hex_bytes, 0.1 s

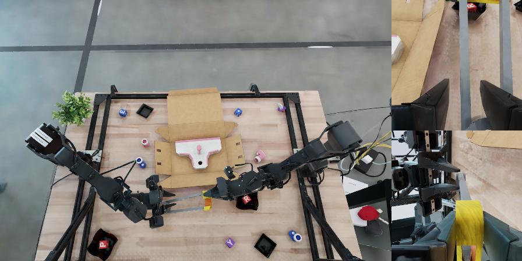R 42 907 174, -93 34 -15, 33 94 5, 21. L -89 939 161, 82 56 14, 17 -1 -99, 29. Camera 1041, 0 90 43, 100 0 0

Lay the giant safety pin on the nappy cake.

800800800800800800E5A7FF7F68117F67FA800FFF
